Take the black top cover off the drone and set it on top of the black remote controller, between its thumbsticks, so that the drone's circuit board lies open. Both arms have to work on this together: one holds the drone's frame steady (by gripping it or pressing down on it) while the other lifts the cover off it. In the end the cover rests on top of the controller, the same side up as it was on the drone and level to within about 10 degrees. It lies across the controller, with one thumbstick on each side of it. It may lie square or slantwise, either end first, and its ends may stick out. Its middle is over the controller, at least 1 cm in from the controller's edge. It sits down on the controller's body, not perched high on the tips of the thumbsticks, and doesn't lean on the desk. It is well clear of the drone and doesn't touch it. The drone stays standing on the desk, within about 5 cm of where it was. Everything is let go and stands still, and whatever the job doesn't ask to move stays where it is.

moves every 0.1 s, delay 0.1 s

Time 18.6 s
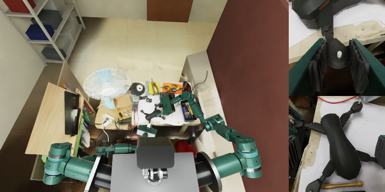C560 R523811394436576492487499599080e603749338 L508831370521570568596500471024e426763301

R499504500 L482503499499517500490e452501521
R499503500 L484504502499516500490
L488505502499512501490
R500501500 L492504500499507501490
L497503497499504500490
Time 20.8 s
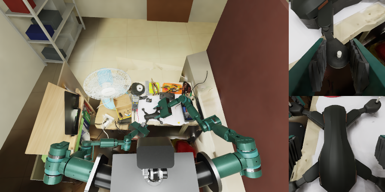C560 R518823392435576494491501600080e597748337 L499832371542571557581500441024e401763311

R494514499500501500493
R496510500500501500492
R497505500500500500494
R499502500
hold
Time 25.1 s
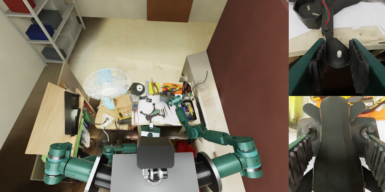C560 R550821436507577563599501489055e575748326 L511832370510571570599500486024e439757301

R503515506e510493515
R502513504
R500509503
R500505502
hold
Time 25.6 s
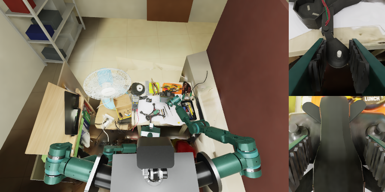C560 R551828439506577564599501489055e578745332 L511832370510571570599500486024e439757301

hold
hold
hold
R500500500500499501514 L500499500500500500532
R500499500500499501511 L500499500500500500532
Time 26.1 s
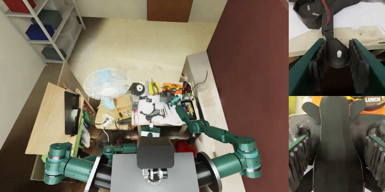C560 R551827439506576564599501489058e578744333 L511832370510571570599500486028e439757301

R500495498 L500496498500500500523
R500492498 L500492497500500500512
R499485494 L498486494500500500525e490502510
R498477490 L496480492500500500524e487502512
R497474483500500500514 L493477490500500500515
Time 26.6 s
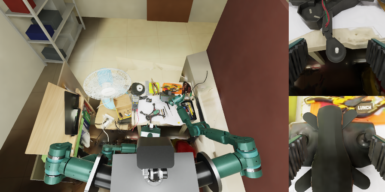C560 R553822438507576565599501489066e579748328 L511827368510571570599500486070e437757303

R496472480500500500514e509517481 L492475488
R495475476499499501506e512516483 L490478488
R496475475 L488480489
R497484480 L490486492
R497490486 L493492494e493500507
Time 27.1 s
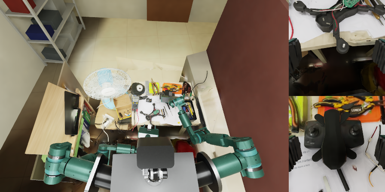C560 R552808428507576564599501488080e581756319 L507815362510571570599500486080e430760304

R497495492e508504498 L496496497e496499507
R497499497e508502502
R498499499
R498499499
R498499499
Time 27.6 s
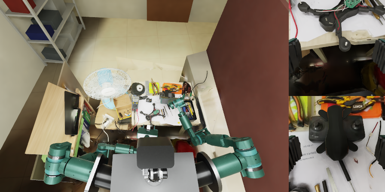C560 R550807424506577564599502489080e582757317 L506814360510571570599500486080e428760306

hold
hold
hold
hold
hold
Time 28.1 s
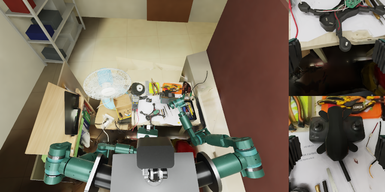C560 R550806424506577564599502489080e582757317 L506814360510571570599500486080e428760306

hold
hold
hold
hold
hold
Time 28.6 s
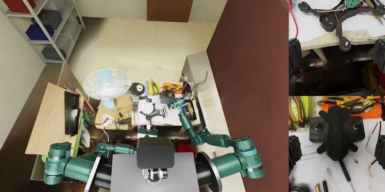C560 R550806424506577564599502489080e582757317 L506814360510571570599500486080e428760306

hold
hold
hold
hold
hold
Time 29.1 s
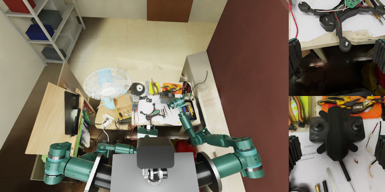C560 R550806424506577564599502489080e582757317 L506814360510571570599500486080e428760306

done
